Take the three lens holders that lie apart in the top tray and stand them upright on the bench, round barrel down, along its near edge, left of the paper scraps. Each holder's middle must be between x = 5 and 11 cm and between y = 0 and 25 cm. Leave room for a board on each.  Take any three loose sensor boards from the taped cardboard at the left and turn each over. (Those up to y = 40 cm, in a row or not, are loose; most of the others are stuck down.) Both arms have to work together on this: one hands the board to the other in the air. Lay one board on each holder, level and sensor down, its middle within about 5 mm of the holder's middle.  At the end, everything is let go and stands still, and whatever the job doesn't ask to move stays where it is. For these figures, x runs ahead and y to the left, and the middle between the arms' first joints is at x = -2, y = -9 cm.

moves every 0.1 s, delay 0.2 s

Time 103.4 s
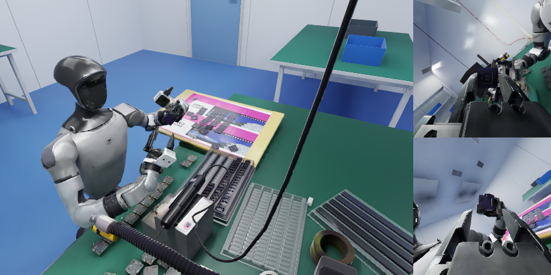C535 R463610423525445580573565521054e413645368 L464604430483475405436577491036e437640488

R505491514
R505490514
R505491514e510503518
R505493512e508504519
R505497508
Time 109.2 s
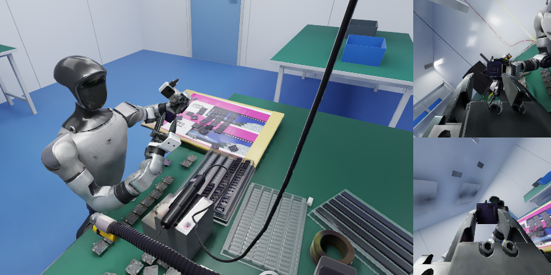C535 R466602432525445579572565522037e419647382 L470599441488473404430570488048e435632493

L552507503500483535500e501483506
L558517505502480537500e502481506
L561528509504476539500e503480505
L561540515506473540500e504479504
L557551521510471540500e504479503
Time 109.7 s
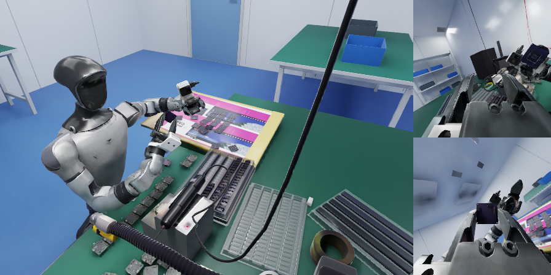C535 R466602432525445579572565522037e419647382 L491603442525477406410529469048e436625496

L549560528513469539500e506479501
L539566534517469538500e506479500
L527568540520470535500e507480499
L516566544523472532500e508481497
L505562548524473530500e508484497
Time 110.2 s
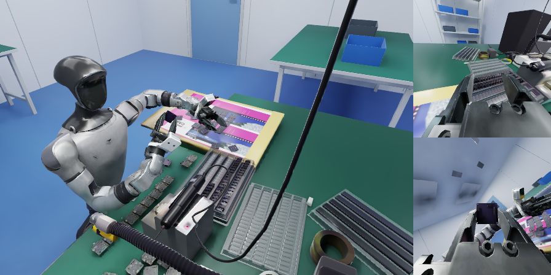C535 R466602432525445579572565522037e419647382 L512629452565523428428489432048e438616497

L496553549525476526500e508486496
L490544547524480523500e507488496
L487533543522484519500e507489496
L487524537519487515500e506491496
L489516529514490511500e504494497
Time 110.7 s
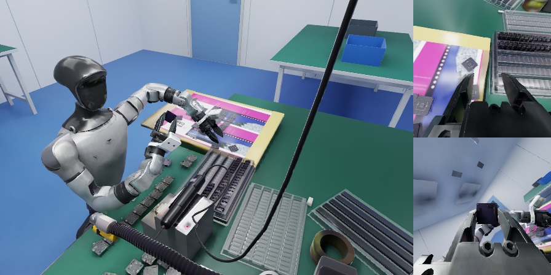C535 R466602432525445579572565522037e419647382 L512655472564571470461496408048e441609495

L495506517509494505500e503497498
L499501509504497502500e501499499
L500499504
L502497502
L503496501
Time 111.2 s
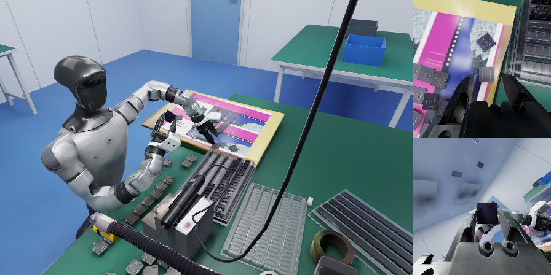C535 R466602432525445579572565522037e419647382 L508661481555583490471507405048e443606494

L503496501
L504496501
L504496501
L502497501
L502498500
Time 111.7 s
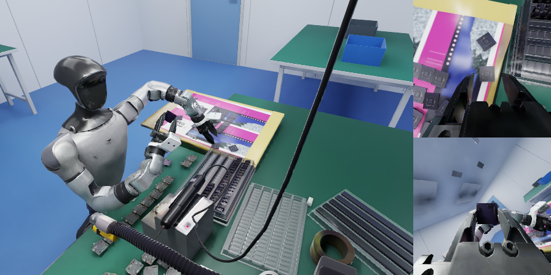C535 R466602432525445579572565522037e419647382 L508661481555583490472507404048e443606494

hold
hold
hold
R497504507496499500490e501499500
R489515523486496498490e503497498
R478534544471492495490e507494495
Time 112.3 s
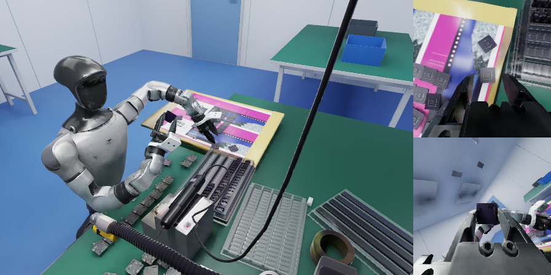C535 R466602432525445580572566522037e420647381 L508660481556582490472508404048e443606494

R468559557456489490490e511490493
R461582555445488486490e512487491
R460600540439489482490e513486491
R466609517437490478490e512485490
R476608494439492475490e511484491
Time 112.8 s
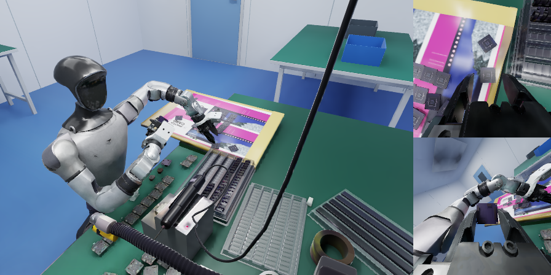C535 R454622451508493599579561498037e424643379 L508660482556582490472508404048e443606494

R488597475445493473490e510485491
R497578465453494474490e508487492
R504556465464496478490e506490494
R507533474477498484490e503494496
R507516486489500492490e501498497
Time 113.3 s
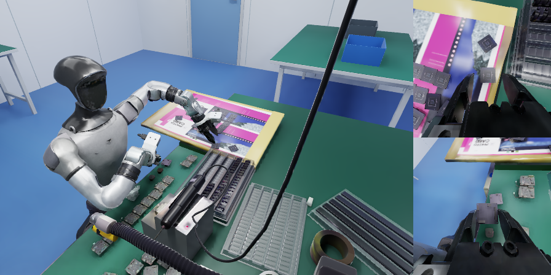C535 R445662447507568573596515477037e429636375 L508660482556582490472508404048e443606494

R507505494497501496490
R507500497500502498490
R507499498500502498490
R506498500
R506498500
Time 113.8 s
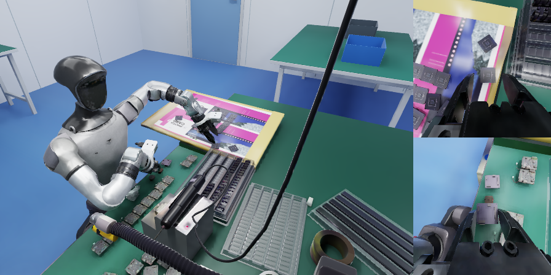C535 R445669442512577563598503478037e429635374 L508660482556582490472508404048e443606494

R506499499
R505500499
R503500499
hold
hold
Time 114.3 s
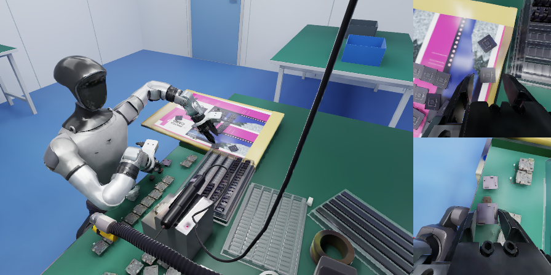C535 R446668442513577563597502477037e430635375 L508660482556582490472508404048e443606494

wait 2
R500504504
R501508509
R502511513
R502512513
R502512513
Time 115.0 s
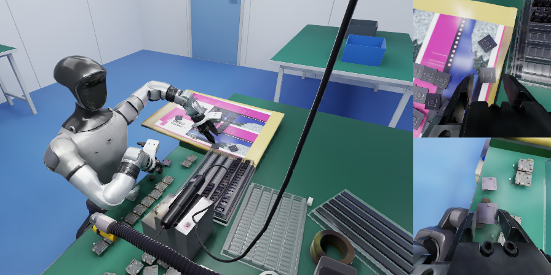C535 R447669444514577563597502477037e430635376 L508660482556582490472508404048e443606494

R501512513
R501512513
R501510510
R500507505 L500506500
R499504502 L500512500
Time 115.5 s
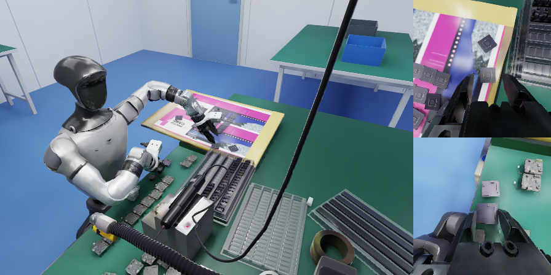C535 R448674449514577563597502476037e430636381 L508660482556582490472508404048e443606494

R498503501 L500516499e503507500
R498503501 L499518500e503508500
R498503501 L498520501
R498503501 L496521506502499502500
R498503501 L498515503
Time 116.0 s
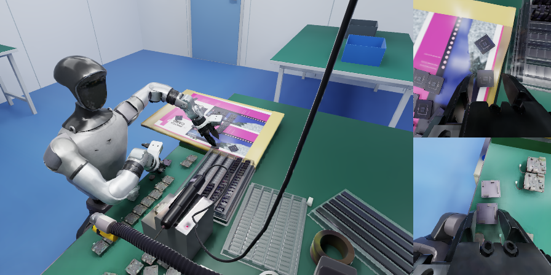C535 R448676450514577562597501476037e430637382 L509665480557581488471507404048e444608494

R498503500 L498511502
R498502501 L497508502
R498501501 L498505502e498508502
R498501501 L499503501e498507502
R498500501 L499502502
